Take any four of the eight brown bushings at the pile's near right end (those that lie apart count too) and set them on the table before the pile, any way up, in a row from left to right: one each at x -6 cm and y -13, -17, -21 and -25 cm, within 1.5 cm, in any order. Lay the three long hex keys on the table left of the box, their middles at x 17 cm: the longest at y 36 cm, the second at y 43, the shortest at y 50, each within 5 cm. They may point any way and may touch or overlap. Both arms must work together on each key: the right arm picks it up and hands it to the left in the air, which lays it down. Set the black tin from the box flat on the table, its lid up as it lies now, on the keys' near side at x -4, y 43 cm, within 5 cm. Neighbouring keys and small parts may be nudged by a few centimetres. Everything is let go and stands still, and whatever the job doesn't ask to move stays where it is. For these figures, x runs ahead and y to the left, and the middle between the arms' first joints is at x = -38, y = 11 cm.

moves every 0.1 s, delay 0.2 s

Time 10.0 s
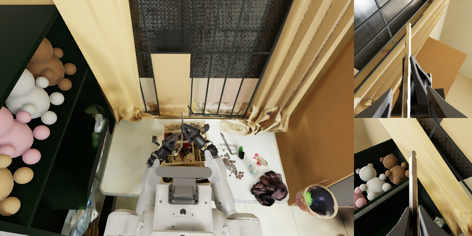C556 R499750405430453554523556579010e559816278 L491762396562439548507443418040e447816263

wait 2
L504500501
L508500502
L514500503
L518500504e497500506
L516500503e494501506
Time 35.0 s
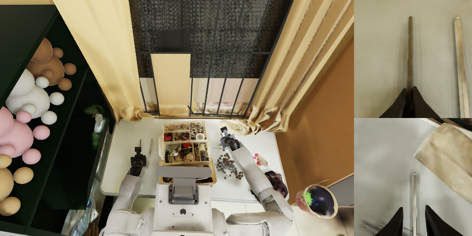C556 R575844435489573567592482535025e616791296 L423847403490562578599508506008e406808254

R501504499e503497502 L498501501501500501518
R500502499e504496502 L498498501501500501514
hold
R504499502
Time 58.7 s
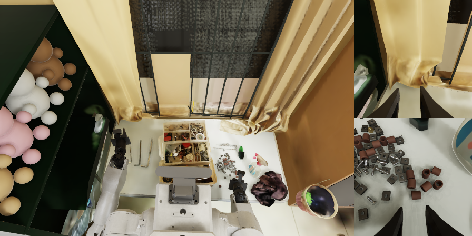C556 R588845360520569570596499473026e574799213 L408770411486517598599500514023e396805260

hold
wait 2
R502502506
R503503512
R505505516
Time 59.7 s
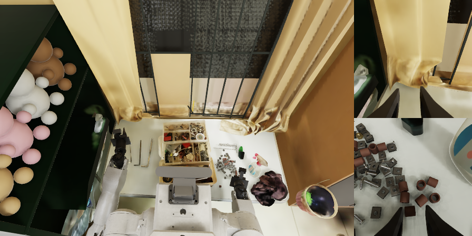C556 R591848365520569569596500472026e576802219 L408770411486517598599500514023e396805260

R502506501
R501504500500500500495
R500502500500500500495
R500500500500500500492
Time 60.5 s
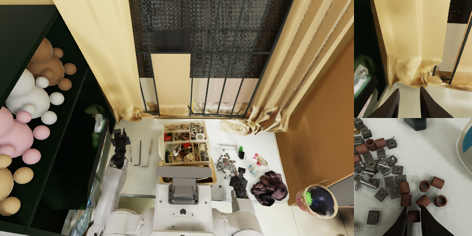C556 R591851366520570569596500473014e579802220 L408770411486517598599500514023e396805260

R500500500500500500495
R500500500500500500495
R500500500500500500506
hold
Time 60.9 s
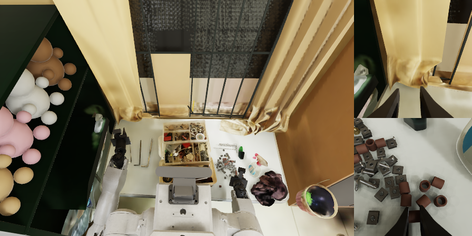C556 R591851366520570569596500473012e579802220 L408770411486517598599500514023e396805260

hold
hold
R499489498
R499479496500498500500
R485476486501497500500
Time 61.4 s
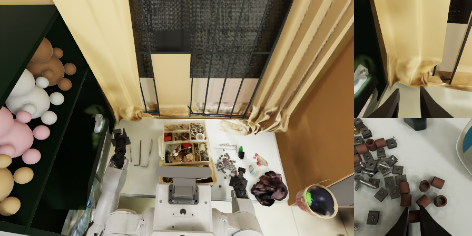C556 R591851366520570569596500473012e579801220 L408770411486517598599500514023e396805260

R473481475500496500500
R460495465499495500500e500481468
R456504463499496500500e498480468
R466510471499497500500
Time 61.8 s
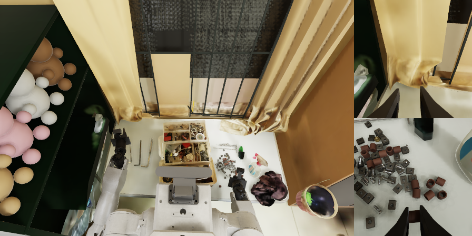C556 R584842361517568571597500477012e580798215 L408770411486517598599500514023e396805260

R479512479
R492514490
R498514497501500500500
R500513499
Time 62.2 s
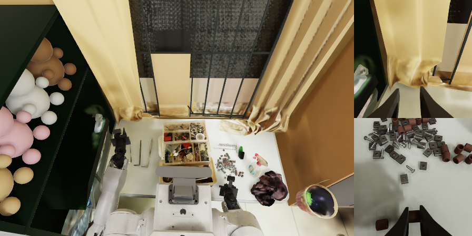C556 R571846351514570571598500481012e578793206 L408770411486517598599500514023e396805260

R500510500
R499505500500499500514
R499501501500500500514
R499500501500500500510
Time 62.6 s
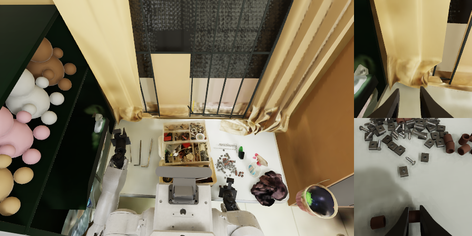C556 R571850350514569571598500481014e578793206 L408770411486517598599500514023e396805260

hold
hold
hold
hold
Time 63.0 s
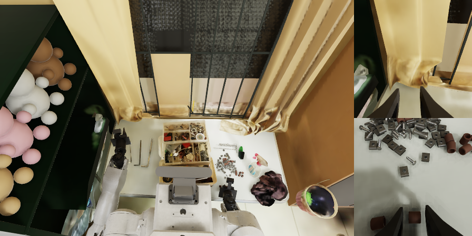C556 R571850350514569571598500481025e578793206 L408770411486517598599500514023e396805260

R500488501
R500476501500502500500
R514475512501504500500
R528482523501505501500
R536497530500505500500
R535503533501504500500
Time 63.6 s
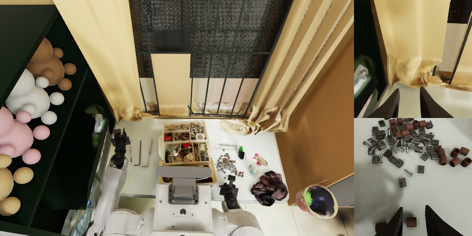C556 R574843353516569570598500478025e578794207 L408770411486517598599500514023e396805260

R527506527
R521506520500501500500
R512503510
R503501503e508500504
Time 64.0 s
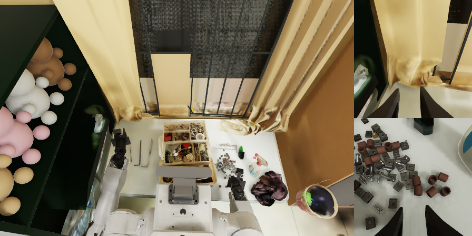C556 R587844364520569570596500473025e579800217 L408770411486517598599500514023e396805260

Re506498501
hold
hold
hold
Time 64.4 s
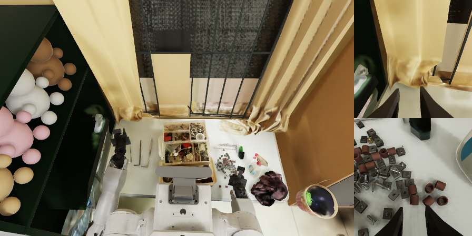C556 R588845366519569570596500473025e582800219 L408770411486517598599500514023e396805260

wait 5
R501501505
R502503510
R503506513
R503506515
R501508511
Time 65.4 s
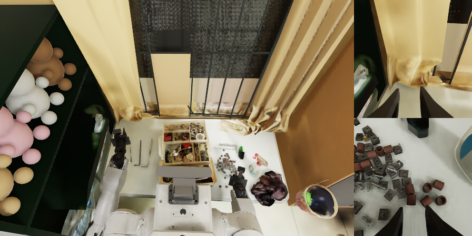C556 R589846366520569569596499473025e582801220 L408770411486517598599500514023e396805260

R500510507e509501509
R499509504e510499506
R501507502
R501504501499500500495
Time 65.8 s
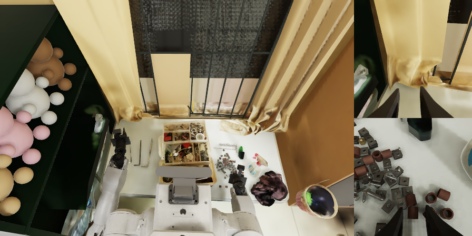C556 R589849370520569570596500473025e583802224 L408770411486517598599500514023e396805260

R500503500499500501495
R499503499499500501492
R499504499499500501492
R499503499499500500492
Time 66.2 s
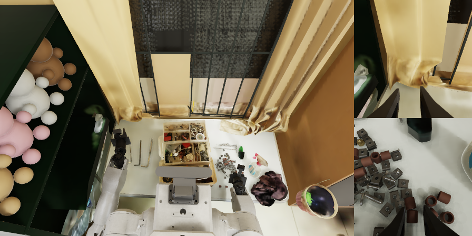C556 R590850371520568570596500473020e585802225 L408770411486517598599500514023e396805260

R499502499499500500494
R499502500499500501495
R499502500499500501495
R499502499499500500495
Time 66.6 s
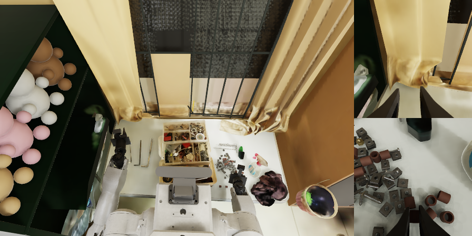C556 R590850371520568570596500473010e585802225 L408770411486517598599500514023e396805260

R499502499499500500495
R500502500499500500506
hold
hold
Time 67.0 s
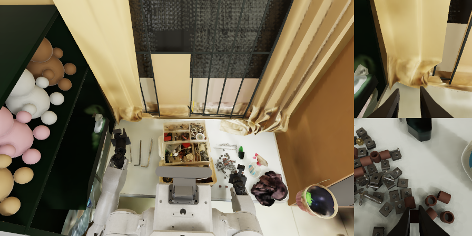C556 R590850371520568570596500473010e585802225 L408770411486517598599500514023e396805260

R499502499
R499502499
R500502499
hold
R500502499
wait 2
R499488497500499500500
R497475493500498500500
R487475474501496501500
R479482456501494500500
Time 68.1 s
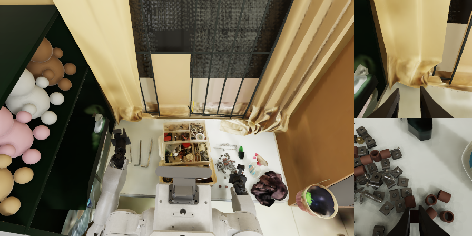C556 R590848370520570569596499473010e585801223 L408770411486517598599500514023e396805260

R477499449500494500500e510467453
R478509451500495500500e507469458
R486513471500497501500
R495515488
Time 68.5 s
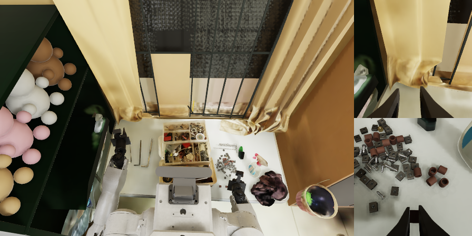C556 R583844356515569571598499479010e587794212 L408770411486517598599500514023e396805260

R498510502
R500506504
R498502504502499500517
R498501502501499500517
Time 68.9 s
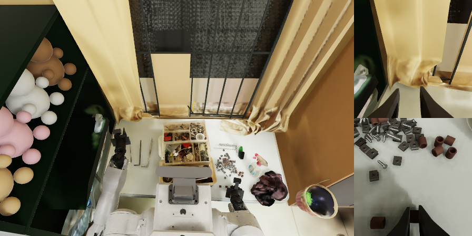C556 R581850350514570570598500480010e587790206 L408770411486517598599500514023e396805260

R498500501500500500511
R498497502
R498496502
R499496503
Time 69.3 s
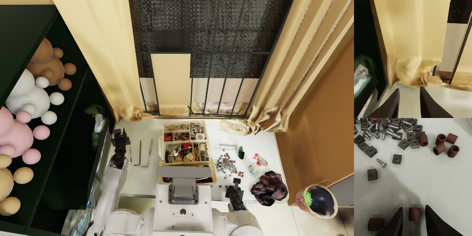C556 R581852350514570570598499481025e587790206 L408770411486517598599500514023e396805260

R499487502
R499477502501501501500
R504472515502503501500
R509475526502505500500
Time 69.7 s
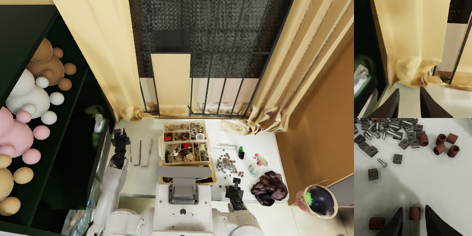C556 R581850350514570570598499481025e587791207 L408770411486517598599500514023e396805260

R513489536502505500500
R516497545503504501500
R515503537502503500500
R511502529
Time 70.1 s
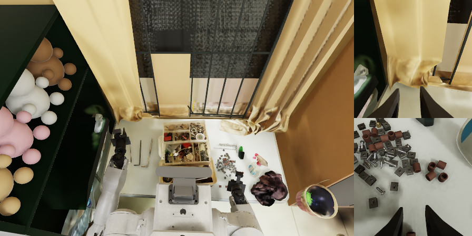C556 R585844359518570569597499476025e586795213 L408770411486517598599500514023e396805260

R504497517
R501497507
R499498501
R499498501
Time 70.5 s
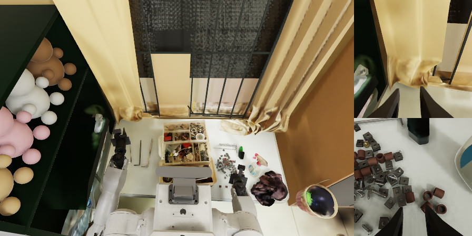C556 R589845368520569570596499473025e586801223 L408770411486517598599500514023e396805260

R499498501
R499498501
R499497501
R499497501
R498498501
R499498501
R499498501
R499497501
R499497501
R499498501
R498498501
R498498501
R499498501
R499498501
R499497501
R499498500
hold
R500501506
R500502512
R500505515
R499505518
R500507513
R500509508e508501509
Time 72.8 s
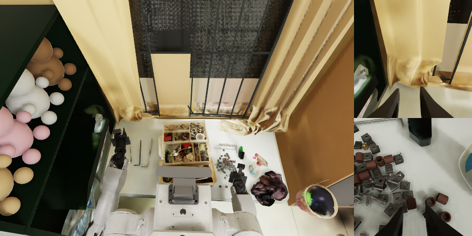C556 R590847372520569569596499473025e586802225 L408770411486517598599500514023e396805260

R501508504e509499505
R502506502
R503503501500501500495
R501501501500501500495
